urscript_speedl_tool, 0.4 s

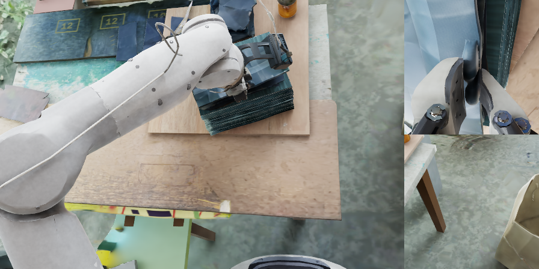R 362 576 278, -19 24 95, 98 -1 20, 126. L -92 717 383, 8 97 24, 25 21 -95, 9. Camera 867, -23 91 35, 97 25 0

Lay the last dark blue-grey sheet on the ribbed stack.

speedl(in_tool([0.000, 0.000, 0.000, 0.00, 0.00, 0.00]), a=5) # right
rq_move(0) # right
speedl(in_tool([-0.002, 0.010, 0.011, 0.00, 0.00, 0.00]), a=5) # left
rq_move(255) # left
